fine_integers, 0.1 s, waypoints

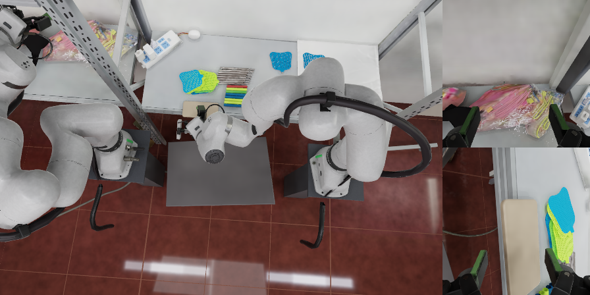R 155 126 29, 66 28 -69, 73 -2 69, 79. L 352 684 387, 84 -1 -55, 0 -100 1, 91. Camera -275 4 1257, 23 1 -97, 8 -100 1
15517,12599,2881,17611,19401,10079,7871,35176,68397,38692,27545,13,14942,9071

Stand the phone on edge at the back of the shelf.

14892,12343,1843,15985,17548,10518,7671,35177,68397,38697,27544,14,14943,9074
